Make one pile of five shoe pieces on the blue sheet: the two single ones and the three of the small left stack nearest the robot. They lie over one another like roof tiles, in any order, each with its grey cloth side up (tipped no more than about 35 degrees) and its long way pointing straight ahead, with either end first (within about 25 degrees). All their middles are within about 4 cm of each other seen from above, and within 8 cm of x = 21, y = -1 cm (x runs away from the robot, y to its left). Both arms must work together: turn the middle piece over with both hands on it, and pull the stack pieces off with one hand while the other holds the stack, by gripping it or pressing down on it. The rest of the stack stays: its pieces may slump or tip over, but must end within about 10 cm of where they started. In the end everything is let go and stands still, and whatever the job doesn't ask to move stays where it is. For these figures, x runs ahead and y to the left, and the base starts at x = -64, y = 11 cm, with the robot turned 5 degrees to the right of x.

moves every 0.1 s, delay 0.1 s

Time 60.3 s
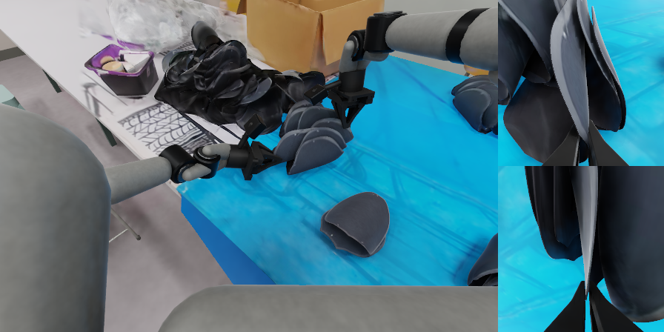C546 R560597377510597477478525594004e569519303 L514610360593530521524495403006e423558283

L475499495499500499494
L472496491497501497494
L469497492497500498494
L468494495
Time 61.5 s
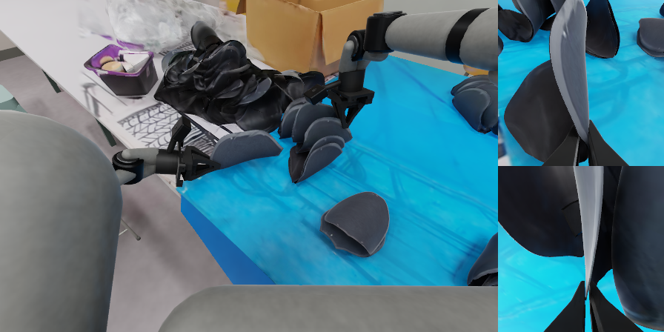C546 R560597377509597477477525594004e569519303 L475604352593530520525486404006e411542268

L504464483488496493494
L523466478485496491494
L524473477483495491494
L523476478483495491494
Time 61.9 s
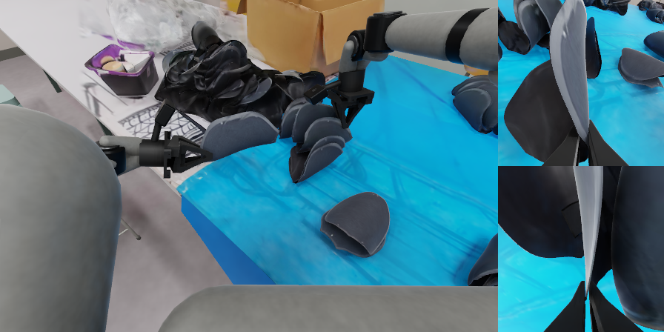C546 R560597377509597477477525594004e569519303 L479592345595524521529464411006e408531263

L524474481485495491494
L526478481484495491494
L526481481483495491494
L527482482484495491494
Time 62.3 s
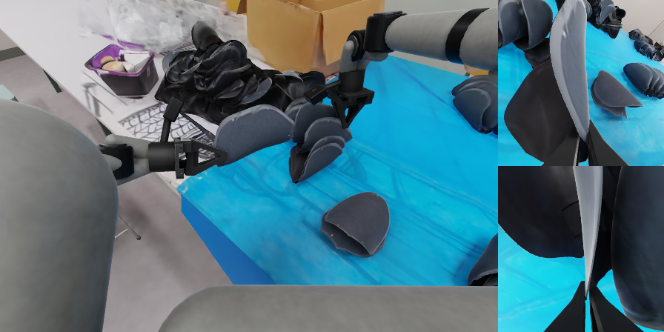C546 R560597377509597477477525594004e569519303 L489583337595518524530441425006e408525259

L528483483484495491494
L529485483484495491494
L529486484484495491494
L529487484483495491494
